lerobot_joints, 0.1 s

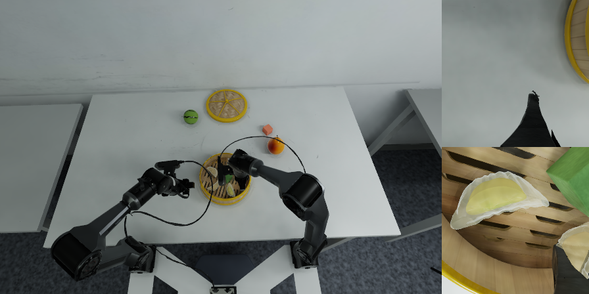R joints 41 108 -71 -14 56 -40, 293 -88 52, 16 -12 -98, 99 3 16, 16. L joints -34 71 -47 1 53 -37, 213 153 132, 25 -16 -96, 0 -99 17, 53. Camera -130 -6 996, 52 0 -86, -2 -100 -2
{"right_j1.pos": 41.2, "right_j2.pos": 107.5, "right_j3.pos": -71.2, "right_j4.pos": -14.1, "right_j5.pos": 55.7, "right_j6.pos": -40.5, "right_grip.pos": 16, "left_j1.pos": -34.4, "left_j2.pos": 70.5, "left_j3.pos": -47.2, "left_j4.pos": 1.2, "left_j5.pos": 53.1, "left_j6.pos": -36.8, "left_grip.pos": 53}

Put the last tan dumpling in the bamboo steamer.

{"right_j1.pos": 41.6, "right_j2.pos": 108.4, "right_j3.pos": -70.7, "right_j4.pos": -14.3, "right_j5.pos": 54.5, "right_j6.pos": -39.7, "right_grip.pos": 10, "left_j1.pos": -34.4, "left_j2.pos": 70.5, "left_j3.pos": -47.2, "left_j4.pos": 1.2, "left_j5.pos": 53.1, "left_j6.pos": -36.8, "left_grip.pos": 54}
